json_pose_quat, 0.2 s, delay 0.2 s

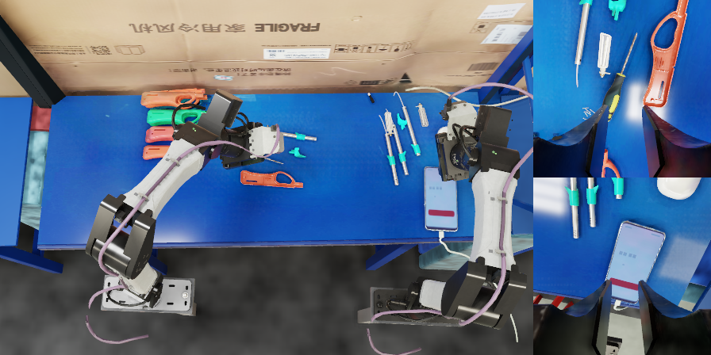R 295 -350 136, 39 11 -92, 26 -97 -1, 27. L 324 93 93, 16 -58 -80, -99 -11 -12, 35. Camera -79 32 1326, 27 1 -96, 5 -100 0
{"right": {"position": [0.295, -0.350, 0.136], "rotation": [0.031, -0.970, -0.128, -0.203], "gripper": 0.027}, "left": {"position": [0.324, 0.093, 0.093], "rotation": [0.167, 0.693, -0.647, 0.273], "gripper": 0.035}}

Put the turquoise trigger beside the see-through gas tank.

{"right": {"rotation": [0.031, -0.970, -0.129, -0.203], "gripper": 0.028}, "left": {"position": [0.293, 0.169, 0.109], "rotation": [0.149, 0.757, -0.586, 0.247]}}
